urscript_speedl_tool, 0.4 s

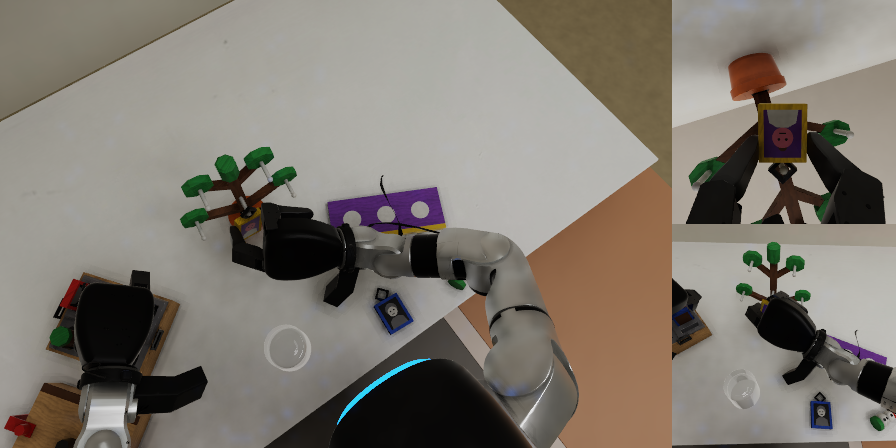R -144 672 233, -66 31 69, -75 -30 -59, 43, tips -4 72 146, 0 131 144, -47 55 75. L -320 683 95, -47 87 14, 28 0 96, 54, tips 14 70 136, 15 140 133, 55 59 66. Camera 765, -1 95 32, 100 1 0

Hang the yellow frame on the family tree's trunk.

speedl(in_tool([-0.009, -0.006, 0.021, 0.00, 0.00, 0.00]), a=5) # right
rq_move(163) # right
set_thumb([0.000, 0.000, 0.000]) # right
set_index([0.000, 0.000, 0.000]) # right
set_middle([0.000, 0.000, 0.000]) # right
speedl(in_tool([-0.001, 0.001, 0.023, -0.01, 0.00, -0.01]), a=5) # left
rq_move(92) # left
set_thumb([0.000, 0.000, 0.000]) # left
set_index([0.000, 0.000, 0.000]) # left
set_middle([0.000, 0.000, 0.000]) # left
